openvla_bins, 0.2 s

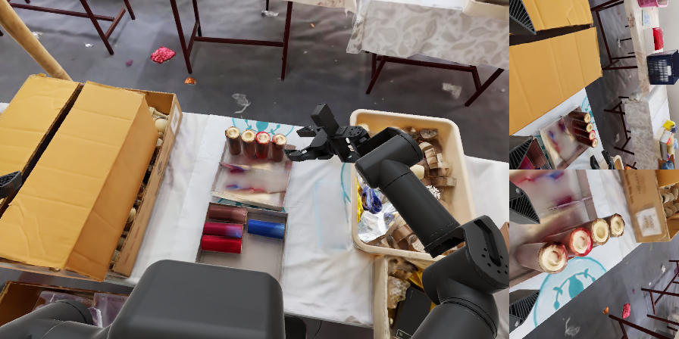R 119 -87 929, -61 -8 78, 56 -74 36, 78. L -443 -21 544, 46 -34 82, 83 50 -26, 108. Camera 923, 0 -45 -89

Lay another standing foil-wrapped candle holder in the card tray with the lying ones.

118 129 147 128 128 128 183 128 128 128 128 128 128 255
